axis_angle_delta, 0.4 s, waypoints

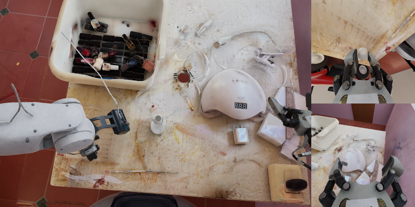R 447 -329 196, 92 28 -28, 29 -96 -1, 121. L 293 189 45, -1 1 -100, -88 -48 1, 28. Camera 169 -5 853, 32 3 -95, 8 -100 0

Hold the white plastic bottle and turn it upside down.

right position: -3.7 7.9 -2.4; rotation: 0.17 -0.25 0.95 9.4; gripper: 10.5
left position: 1.7 -3.3 6.4; rotation: -0.04 -0.05 1.00 16.9; gripper: 0.0
